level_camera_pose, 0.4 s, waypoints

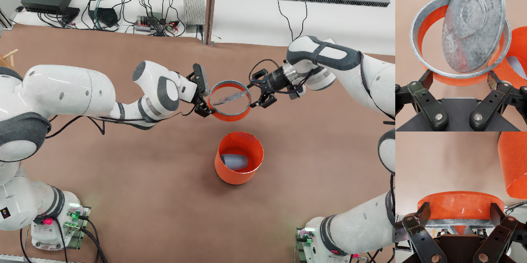R 223 875 592, -70 70 -10, 16 1 -99, 84. L 75 881 566, 68 72 14, 19 1 -98, 84. Camera 1124, 2 90 45, 100 -2 0
R556719398430570490516501401084 L519720391568572514519501402084

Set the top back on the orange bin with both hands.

R559716377430571489515499401084 L523716372570571511516500401084
